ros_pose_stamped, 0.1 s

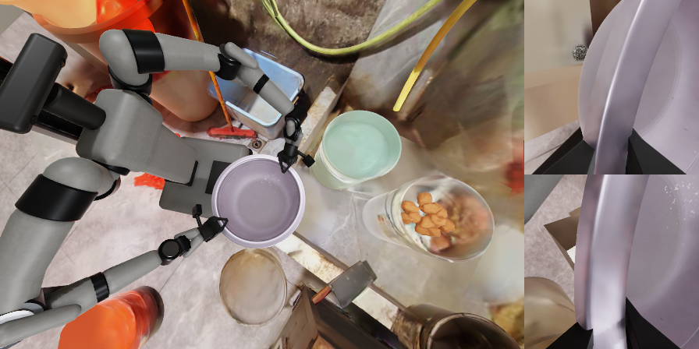R 223 -214 318, 36 41 -84, 62 57 54, 15. L 439 51 293, -13 -69 -72, -37 -64 68, 14. Camera 465 -149 1063, -16 21 -97, 98 17 -12
right_pose: {position: {x: 0.2230, y: -0.2143, z: 0.3183}, orientation: {x: 0.377, y: 0.881, z: 0.270, w: 0.091}}
right_gripper: {position: 0.0146}
left_pose: {position: {x: 0.4391, y: 0.0506, z: 0.2935}, orientation: {x: 0.905, y: -0.199, z: 0.012, w: 0.376}}
left_gripper: {position: 0.0142}

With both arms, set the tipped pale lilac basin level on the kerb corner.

right_pose: {position: {x: 0.2242, y: -0.2161, z: 0.3154}, orientation: {x: 0.383, y: 0.880, z: 0.272, w: 0.072}}
right_gripper: {position: 0.0000}
left_pose: {position: {x: 0.4403, y: 0.0481, z: 0.2892}, orientation: {x: 0.909, y: -0.194, z: -0.004, w: 0.370}}
left_gripper: {position: 0.0000}
